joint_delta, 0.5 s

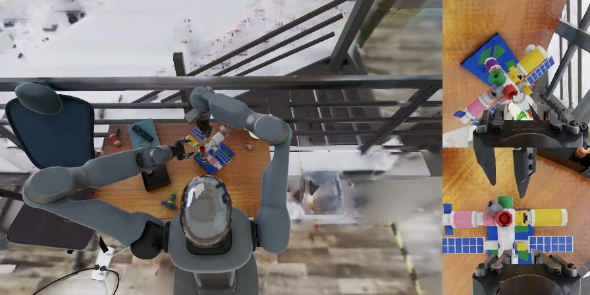R joints 55 85 -89 66 36 -8 -77, 538 31 226, 0 -1 -100, 74 67 -1, 30. L joints 84 42 -47 -130 106 -10 -2, 453 93 265, 53 -51 -68, 84 21 50, 51. Camera -157 -35 1370, 48 -1 -88, -2 -100 0

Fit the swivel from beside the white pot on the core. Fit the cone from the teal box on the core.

R544424530535538470499510 L484510547534477452431501
